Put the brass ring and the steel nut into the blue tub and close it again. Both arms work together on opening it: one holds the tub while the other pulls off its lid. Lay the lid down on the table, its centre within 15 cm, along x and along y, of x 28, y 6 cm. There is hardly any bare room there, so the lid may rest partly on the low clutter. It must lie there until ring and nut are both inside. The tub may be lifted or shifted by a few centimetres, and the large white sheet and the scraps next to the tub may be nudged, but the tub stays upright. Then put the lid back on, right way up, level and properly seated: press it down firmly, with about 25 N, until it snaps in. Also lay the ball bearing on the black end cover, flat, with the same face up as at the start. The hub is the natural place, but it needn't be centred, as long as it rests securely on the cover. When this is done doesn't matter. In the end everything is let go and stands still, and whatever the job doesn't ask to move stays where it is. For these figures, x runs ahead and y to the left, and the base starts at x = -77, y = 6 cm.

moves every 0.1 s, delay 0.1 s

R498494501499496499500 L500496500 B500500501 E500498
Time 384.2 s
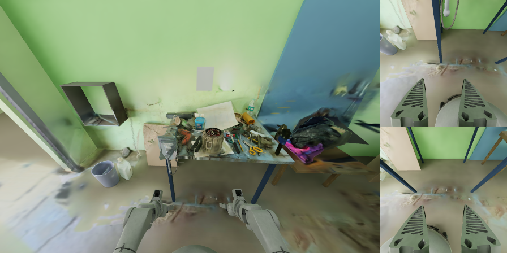C531 R565713351500586552600501498119e554609230 L454715348503587549600499497118e440610231 E500530

R496488501498491499500 L501493500501501500500
R493473505497481497500 L501484500502501500500
R493462506495473494500 L501478498503502500500
R495454509494469493500 L502469498504503499500
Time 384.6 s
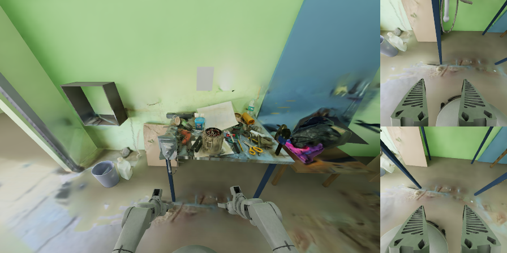C531 R560707350492588547599500517119e563610233 L454710349503586551600499496119e439609229 E500530

R498452511495468492500 L501464497505503499500
R499450513495467492500 L501461498505503500500
R500449513495467492500 L502462497505503500500
R503447517496469492500 L503462497505504499500
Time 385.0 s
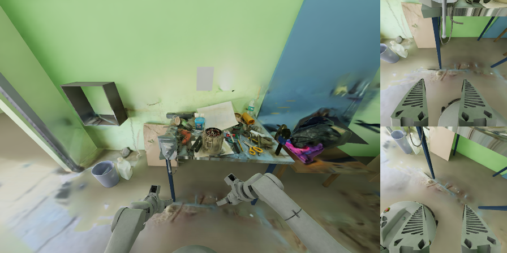C531 R553690351479593531580497560119e589605249 L454695349505582557600499492119e437608223 E500530

R502446519496469492500 L503462497505504499500
R500445521497468493500 L501461498505503500500
R498442525498468494500 L502461498505503499500
R495444525499469494500 L503461497505504499500
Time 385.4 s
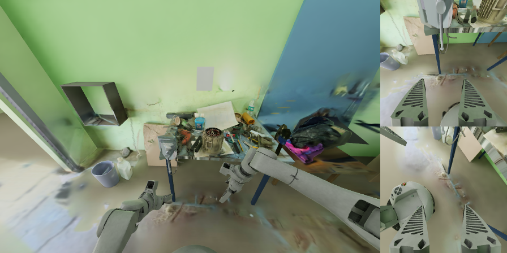C531 R550674350477597511544500590119e607588272 L455679350508577563599499488119e433606217 E500530

R489445525500468494500 L503461497505504500500
R482450521503467495500 L504461497505503500500
R477453518506467496500e500458534 L505461497505503499500
R475460511506467496500e498461530 L506461497503504499500
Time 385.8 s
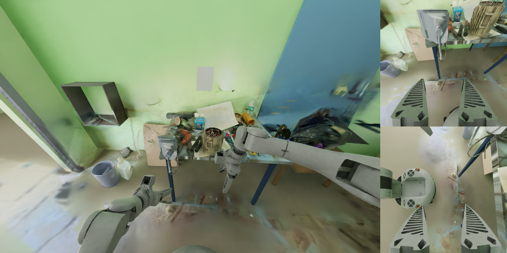C531 R545657354483598500499500600119e610571290 L455663349511572568599500484119e430604214 E500530

R473457514507466497500 L506461497501504499500
R471460510506465497500 L507460498501504500500
R472465506504466496500e488456530 L507459499501504500500
R471462508505466496500e485451530 L508460498505505499500
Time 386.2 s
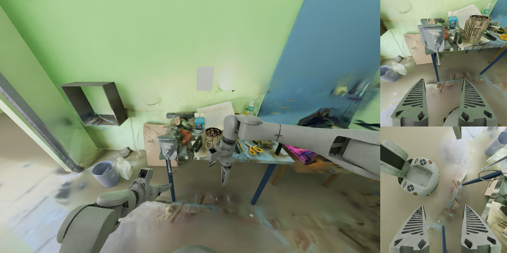C531 R534644355488599498453496588119e607559300 L457648348515570569598500479119e427603215 E500530

R481470513505480498500 L505476499502503499500
R491485509503493500500 L504492498497501500500e443477523
R488486502502486498500 L503484498496501501500e430470534
R478476500503472496500e482468518 L499468497496502503500e423462543
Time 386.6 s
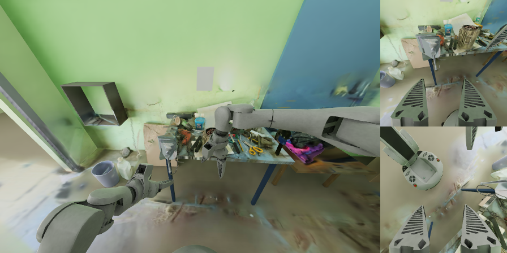C531 R528636358492600500432495573119e603546307 L461639348520567571597498475119e421601216 E500530

R471466503505466496500e476458521 L499453495497503503500e425459549
R470463507506466496500 L498444493498504504500e429456551
R470464506505466496500 L498437492498504504500e429448551
R475470503504469496500e470467513 L496438492498504504500e432441547
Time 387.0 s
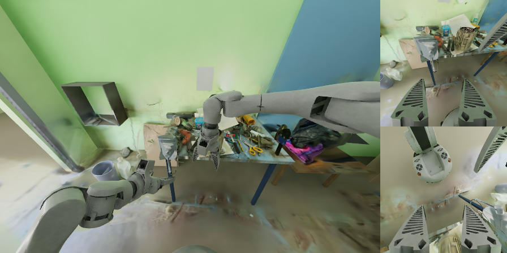C531 R518625358497600502407496536119e595534314 L464633348522568570596497472119e407594224 E500530

R478473502503472496500e472469510 L494443492498503504500e435433541
R483479503503481497500 L491456492498502504500e446436531
R488486502502488499500 L490471494498501504500e460446520
R495494500501494499500 L492488500500500503500e481470509
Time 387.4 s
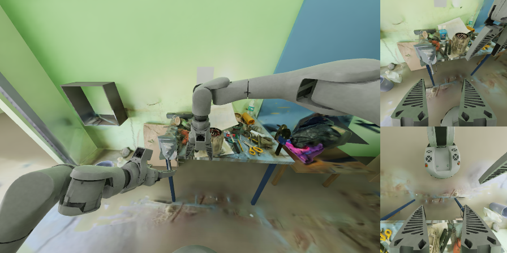C531 R510616359500600505400500504119e585525318 L465618346524569568595498469119e391580234 E500530

R498497501e497489500 L498497501
Re498490500 L500500499
R499497502
hold
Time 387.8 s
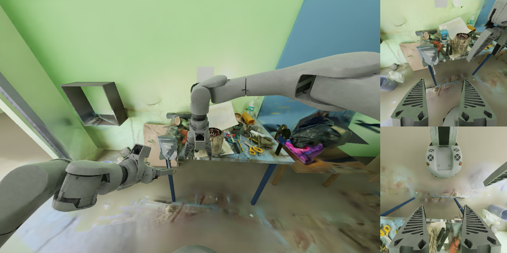C531 R510615359501600506400501501119e584522318 L463616347523569568595500469119e387573236 E500530

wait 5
B505499500
B510498500
B515497500
B519496500
B520495500
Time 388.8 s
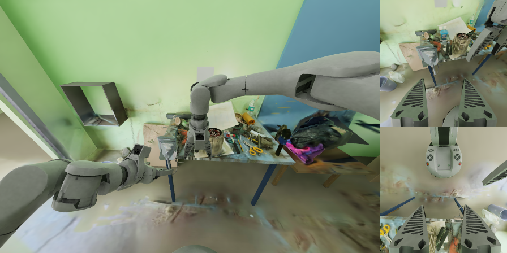C530 R509611357501600506400501502119e583519315 L463612345524569568594499467119e385570235 E500530

B521495500
B521494500
B521494500
B522494500
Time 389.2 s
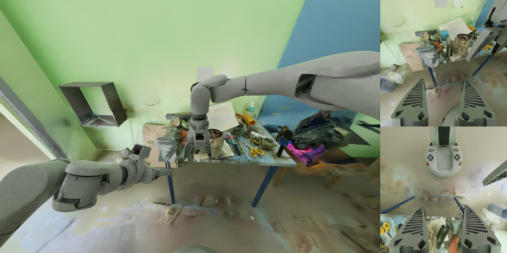C531 R510617365501600506400501501119e584524323 L463618352523569568595499468119e386575242 E500530

B522494500
B522494500
B522494500
B522494500
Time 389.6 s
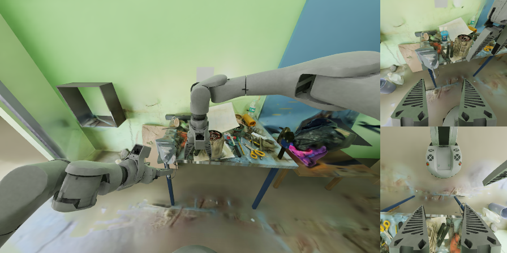C531 R510615358501600506400501502119e584522316 L464616346524569568595499468119e386573236 E500530

B522494500
B522493500
B521493500
B521493500
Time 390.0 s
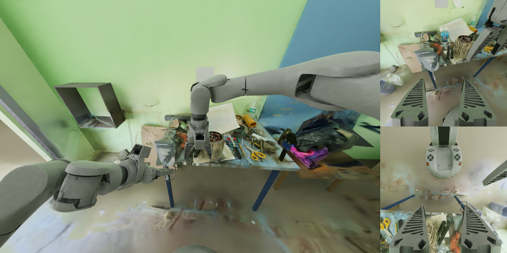C531 R511617360501600506400501501119e585524319 L464618348523569568595499469119e388575237 E500530

B521494500
B521494500
B522494500
B522494500
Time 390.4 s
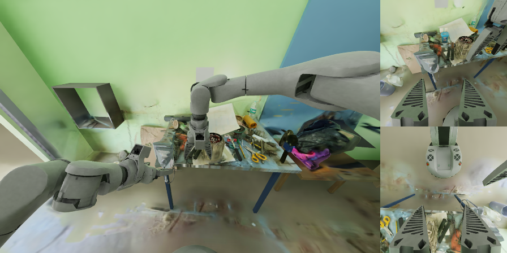C530 R510615360501600506400501501119e584523319 L464616348523569568595499468119e387573238 E500530

B522494500
B522494500
B522494500
B522494500
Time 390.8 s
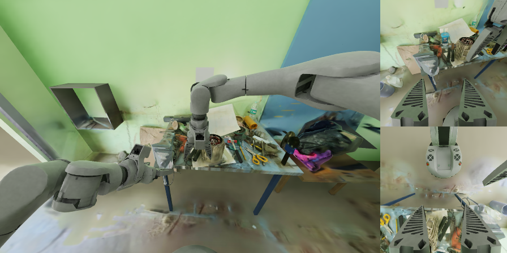C531 R509618357501600506400501502119e582525315 L462619345524569568595499467119e384576235 E500530

B522493500
B522493500
B521493500
B521494500
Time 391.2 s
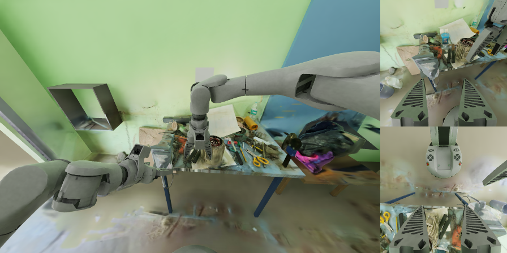C531 R510615358501600506400501502119e584522316 L464616346524569568595499468119e386573236 E500530

B521494499
B521494500
B522494500
B522494500
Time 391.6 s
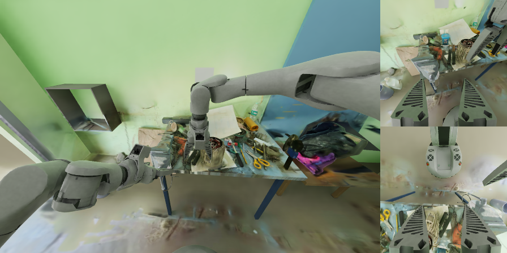C530 R514617359501600506400501501119e588524318 L467618347523569568595499469119e391575236 E500530

B522494500
B522494500
B522494500
B522493500
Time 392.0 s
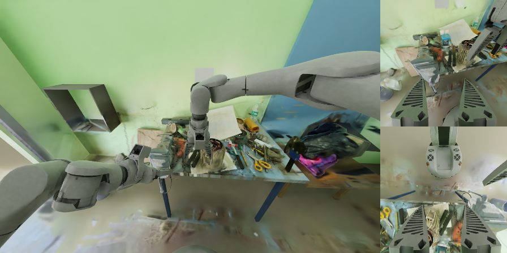C531 R510613358501600506400501502119e584520316 L463614346523569568595499468119e386571235 E500530

B522493500
B522493500
B522494500
B521494500
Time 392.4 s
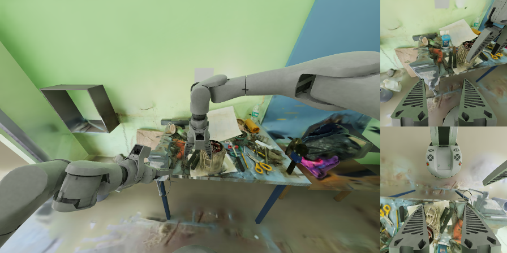C531 R512615359501600506400501501119e586523318 L466616346523569568595499469119e390573235 E500530

B521494500
B521494500
B521494500
B522494500
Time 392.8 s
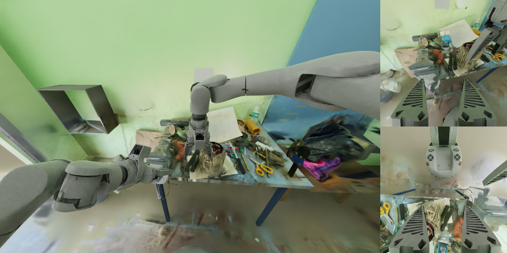C531 R509615358501600506400501502119e583522317 L463616346524569568595499468119e386573236 E500530

B522494499
B522494500
B522494500
B522493500
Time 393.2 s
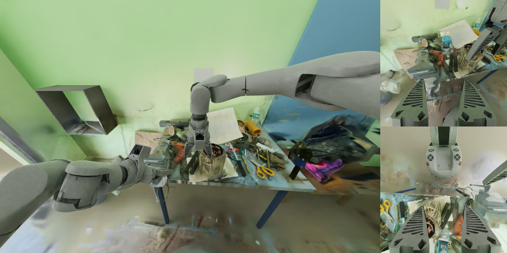C531 R510611363501600506400501501119e584518321 L464612350523569568595499468119e387569240 E500530

B522493500
B522493500
B522494500
B521494500
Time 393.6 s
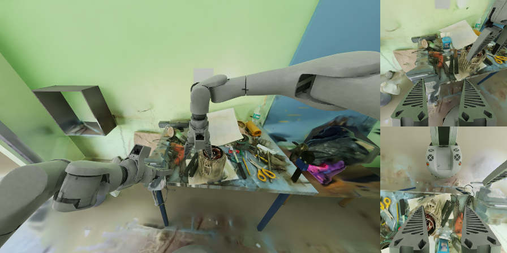C531 R509616360501600506400501502119e583523318 L463617348524569568595499468119e385574238 E500530

B521494500
B521494500
B521494500
B522494500
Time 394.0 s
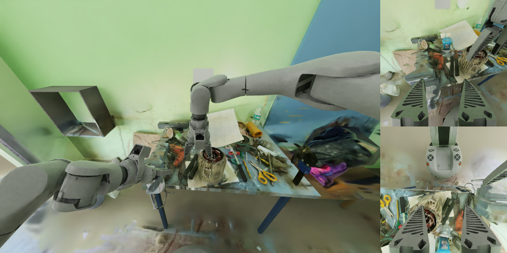C531 R510615357501600506400501502119e584522315 L463616345524569568595499468119e386573235 E500530

B522494500
B522494500
B522494500
B522493500
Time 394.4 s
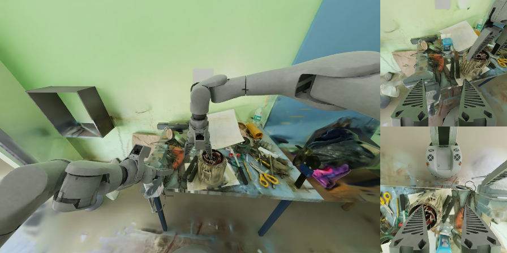C530 R511610360501600506400501501119e585518319 L465611348523569568595499468119e388569237 E500530

B522493500
B522493500
B522494500
B521494499
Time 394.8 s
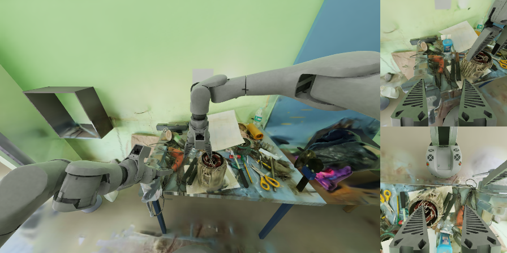C530 R508615360501600506400501503119e582522318 L462616349524569568594499467119e383573239 E500530

B521494500
B521494500
B521494500
B522494500
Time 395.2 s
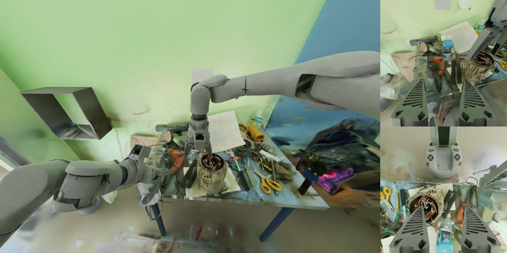C531 R511613361501600506400501502119e584521318 L464614349524569568594499467119e386571239 E500530

B522494500
B522494500
B522494500
B522493500
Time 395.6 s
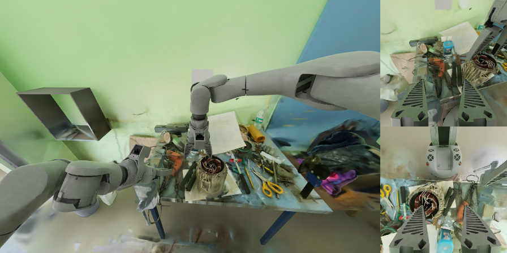C531 R511613361501600506400501501119e585520320 L464614348523569568595499469119e388571238 E500530

B522493500
B522493500
B521494500
B521494500
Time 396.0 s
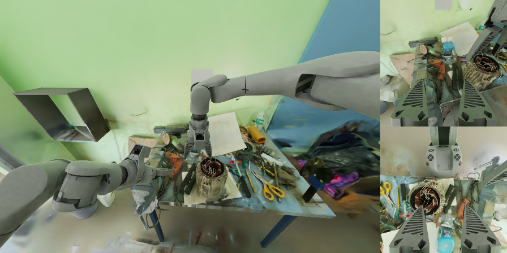C532 R513617361501600506400501501119e587525320 L466618349523569568595499469119e390575238 E500530

B521494500
B522494500
B522494500
B522494500
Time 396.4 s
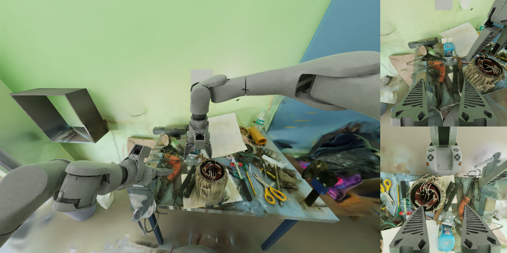C531 R508615360501600506400501502119e581523317 L461616348524569568594499467118e383574238 E500530

B522494500
B522494500
B522493500
B521493500
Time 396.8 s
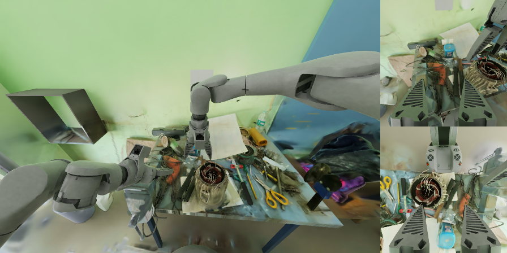C531 R508617362501600506400501501119e582524320 L462618349523569568595499468118e385575239 E500530

B521493499
B521494499
B522494500
B522494500
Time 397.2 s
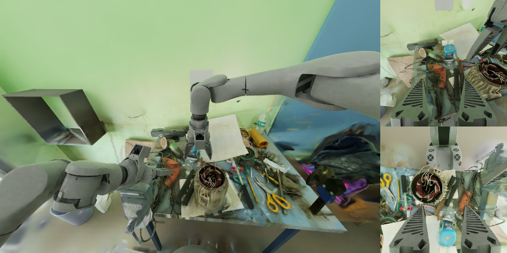C531 R509615360501600506400501502119e583523318 L463616348523569568595499468118e386573238 E500530

B522494500
B522494500
B522494500
B522494500
